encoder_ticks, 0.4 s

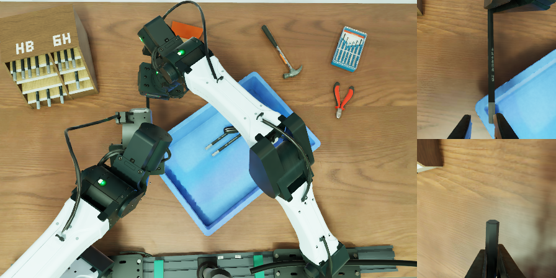R joints 40 137 126 -55 -17 42, 410 135 116, 9 49 -87, 4 -87 -49, 7. L joints -38 62 45 -39 -22 -30, 262 138 166, 62 2 -78, 2 -100 -1, 17. Camera 30 30 885, 32 -4 -95, -3 -100 3
2501,3606,3484,1420,1854,2522,7,1620,2751,2561,1599,1796,1707,17

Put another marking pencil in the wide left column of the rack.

2501,3616,3516,1409,1862,2543,0,1611,2753,2545,1618,1786,1695,17
